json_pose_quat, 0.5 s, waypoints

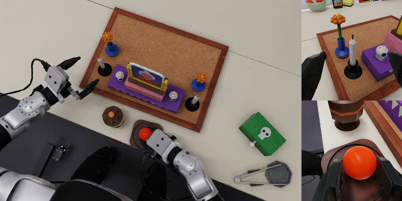R 219 -3 34, 24 83 -50, 96 -27 1, 36. L 314 214 117, 88 -42 -22, -43 -90 0, 80. Camera 147 -46 849, 21 8 -97, 37 -93 0
{"right": {"position": [0.219, -0.003, 0.034], "rotation": [0.300, -0.689, -0.524, -0.401], "gripper": 0.036}, "left": {"position": [0.314, 0.214, 0.117], "rotation": [0.137, 0.763, -0.171, 0.609], "gripper": 0.080}}

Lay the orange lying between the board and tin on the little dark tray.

{"right": {"position": [0.216, -0.004, 0.031], "rotation": [0.303, -0.694, -0.518, -0.398], "gripper": 0.030}, "left": {"gripper": 0.082}}
